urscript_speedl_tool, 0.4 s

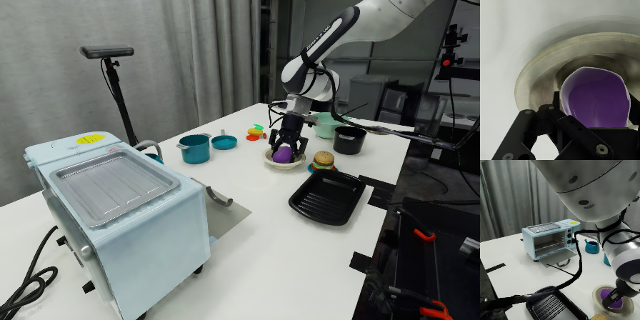R 144 412 778, -26 93 -27, 72 0 -69, 73. Camera 431, -1 46 89, 100 3 0

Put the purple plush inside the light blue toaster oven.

speedl(in_tool([-0.001, -0.001, -0.001, 0.01, 0.00, 0.00]), a=5)
rq_move(157)
